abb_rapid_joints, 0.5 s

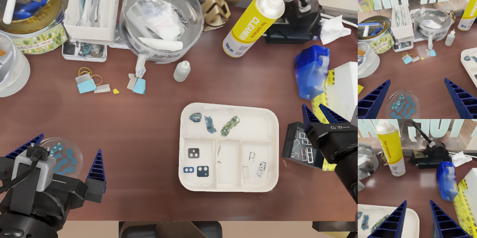R joints 0 -7 1 -140 -4 77 -85, 417 -227 180, 82 3 -57, 2 -100 -1, 45. L joints 26 35 26 -143 56 59 97, 334 308 204, 77 -23 -59, -28 -96 1, 103. Camera 313 214 720, 13 -21 -97, -3 -98 20
T_ROB_R: MoveAbsJ [0.5,-6.7,1.2,-140.1,-4.3,76.7,-84.8], vmax, fine, tool0;
T_ROB_R: g_MoveTo 44.9;
T_ROB_L: MoveAbsJ [25.9,35.3,25.7,-143.3,56.2,58.9,96.9], vmax, fine, tool0;
T_ROB_L: g_MoveTo 103.4;

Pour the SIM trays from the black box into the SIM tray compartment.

T_ROB_R: MoveAbsJ [17.4,-4.6,12.9,-138.7,13.8,61.2,-72.3], vmax, fine, tool0;
T_ROB_R: g_MoveTo 31.0;
